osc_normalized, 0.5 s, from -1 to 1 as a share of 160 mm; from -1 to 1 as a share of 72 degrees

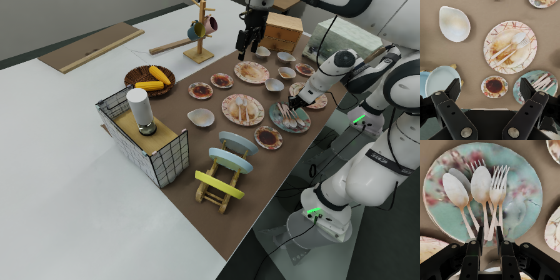R 347 132 85, 18 -21 -96, 73 68 -1, 22. L 574 353 340, -8 2 -100, 1 -100 -2, 88. Camera 263 988 723, 31 -50 -81, -74 -66 11

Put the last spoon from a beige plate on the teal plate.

[0.105, -0.472, 0.035, 0.011, 0.177, -0.517, 0.32, -0.011, -0.047, -0.173, -0.004, -0.005, -0.077, -0.08]
